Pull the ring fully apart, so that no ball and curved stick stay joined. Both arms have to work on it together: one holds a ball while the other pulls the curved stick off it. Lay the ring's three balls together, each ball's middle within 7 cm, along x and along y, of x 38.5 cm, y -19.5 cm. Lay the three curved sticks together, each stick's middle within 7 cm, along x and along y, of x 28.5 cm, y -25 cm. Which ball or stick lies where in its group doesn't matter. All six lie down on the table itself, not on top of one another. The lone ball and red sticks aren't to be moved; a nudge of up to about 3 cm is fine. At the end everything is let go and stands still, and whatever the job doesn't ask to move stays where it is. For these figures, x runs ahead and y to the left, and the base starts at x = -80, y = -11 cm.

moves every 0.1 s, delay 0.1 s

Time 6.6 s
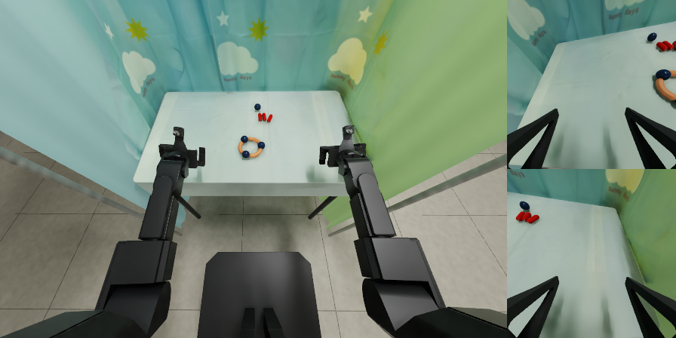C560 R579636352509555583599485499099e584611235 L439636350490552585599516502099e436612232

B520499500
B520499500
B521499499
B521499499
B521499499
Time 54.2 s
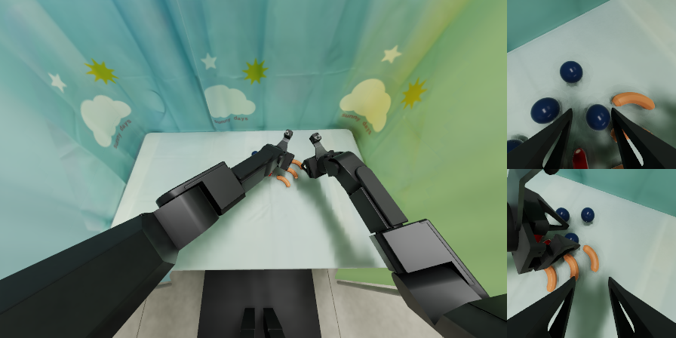C560 R554640339474582550589501545048e600598244 L532651354534582547584496447057e461587283

R500493500 L500464486503497497500
R500494500 L505472480503493497500e491510487
R500496500 L510483478501495497492e497508489
L509487483501499499492
L503494490500499500495
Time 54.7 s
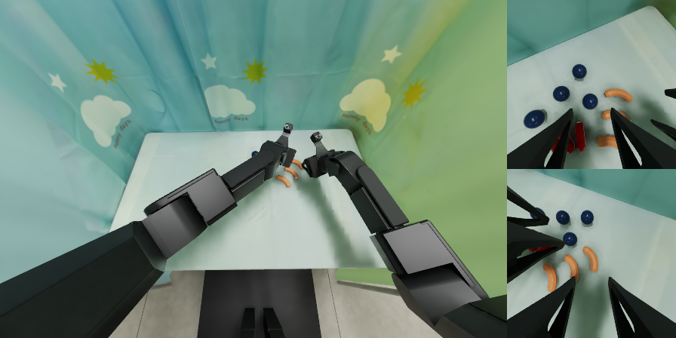C560 R554639339474582552590500544048e600598243 L531639349530580551589495455052e455590280

L503497493
L502499495
L502499496
L503499496
L502499496
L502500496
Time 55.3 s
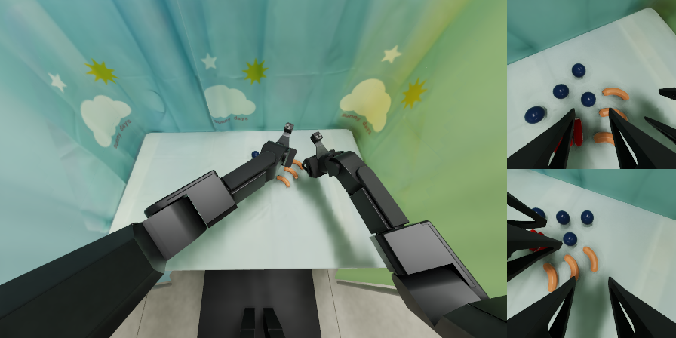C560 R554639339474582552590500544048e600598243 L531638348530580552590495456049e455591279

L500500497
hold
hold
hold
hold
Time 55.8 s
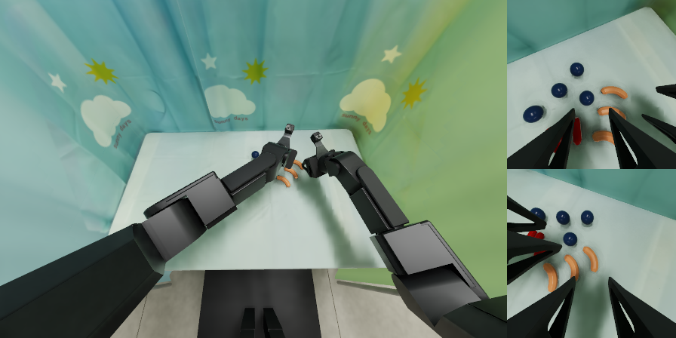C560 R554639339474582552590500544048e599598243 L532638347530580551589495456049e455591279

hold
hold
hold
hold
hold
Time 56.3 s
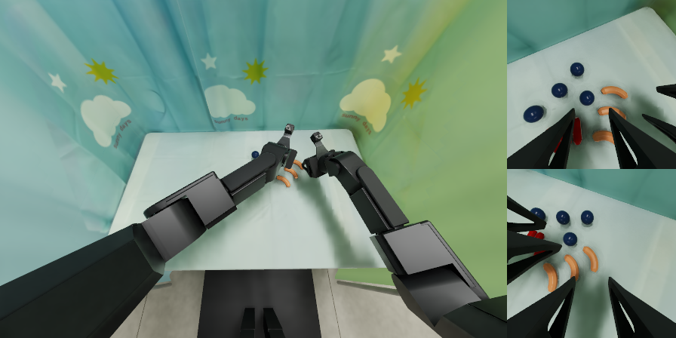C560 R554639339474582552590500544048e599598243 L531638347530580552589495456049e455591279

hold
hold
hold
hold
hold
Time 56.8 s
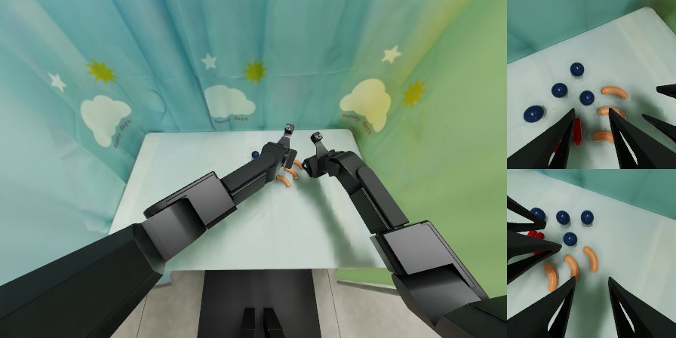C560 R554639339474582552590500544048e599598243 L531638347530580552589495456049e455591279

done
